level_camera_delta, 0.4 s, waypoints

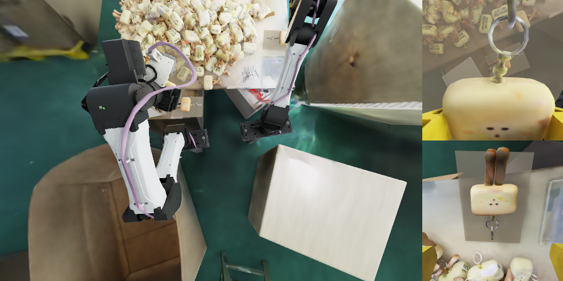R 320 733 654, 0 100 5, -8 5 -100, 94. L -182 465 214, -3 87 49, 92 22 -33, 67. Camera 866, -8 99 13, 100 8 0

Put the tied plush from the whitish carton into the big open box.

R500500500500500500501 L404507484492425503485
